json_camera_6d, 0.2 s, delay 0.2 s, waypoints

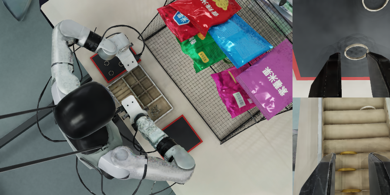R -68 23 1198, -42 -50 76, 83 -55 10, 24. L -109 -172 1242, -13 4 99, -80 59 -13, 18. Camera 1220, 0 -19 -98
{"right": {"position": [-0.068, 0.023, 1.198], "rotation": [-0.374, -0.668, -0.643, 0.826, -0.555, 0.096], "gripper": 0.024}, "left": {"position": [-0.109, -0.172, 1.242], "rotation": [0.588, 0.808, 0.043, -0.799, 0.588, -0.126], "gripper": 0.018}}

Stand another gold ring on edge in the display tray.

{"right": {"position": [-0.028, 0.050, 1.183], "rotation": [-0.480, -0.784, -0.394, 0.832, -0.549, 0.078], "gripper": 0.035}, "left": {"position": [-0.099, -0.142, 1.216], "rotation": [0.584, 0.765, -0.271, -0.809, 0.574, -0.124], "gripper": 0.013}}
